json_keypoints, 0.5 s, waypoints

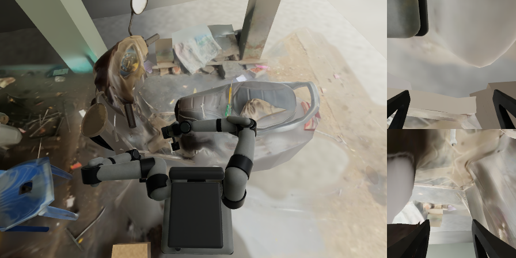R 369 164 -91, 43 20 -88, -34 94 5, 45. L 201 330 -316, -2 -1 -100, -5 100 0, 89. Camera -177 -9 975, 47 3 -88, 2 -100 -2
{"right": {"points": [317.1, 140.5, 15.0, 379.7, 133.4, -92.2, 357.8, 194.9, -89.2]}, "left": {"points": [204.0, 330.2, -196.1, 198.7, 384.2, -316.3, 204.0, 275.0, -315.8]}}

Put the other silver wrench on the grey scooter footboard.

{"right": {"points": [329.3, 60.2, 130.8, 393.2, 40.9, 25.7, 375.7, 105.2, 24.4]}, "left": {"points": [204.2, 330.2, -196.0, 198.9, 384.2, -316.2, 204.3, 275.0, -315.7]}}
